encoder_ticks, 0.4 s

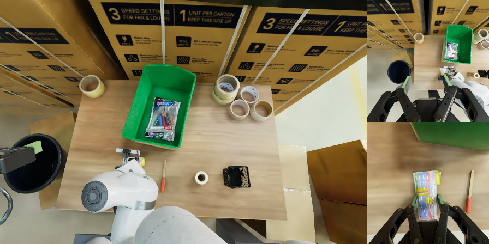R joints 54 30 6 -121 -24 154 83, 299 204 11, 15 1 -99, -1 -100 -1, 56. L joints 6 -63 6 -160 1 126 10, 350 366 400, 49 2 -87, 3 -100 0, 86. Camera 293 -1 796, 31 1 -95, 5 -100 0
2663,2391,2118,670,1780,3802,2991,56,2117,1330,2111,231,2059,3484,2159,86

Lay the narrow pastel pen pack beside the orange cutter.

2684,2392,2096,671,1759,3800,3007,16,2117,1330,2111,231,2059,3484,2159,86
